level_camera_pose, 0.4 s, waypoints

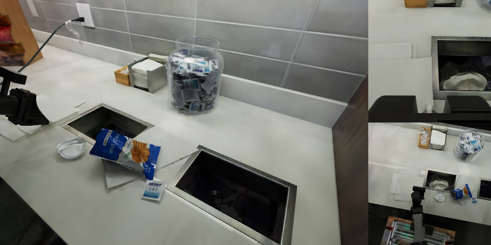R -459 376 483, 42 58 70, 86 0 -51, 7. Camera 410, 2 60 80, 100 -3 0
R385594371542558570586500449007

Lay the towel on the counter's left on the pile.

R385594370542558570586500449024
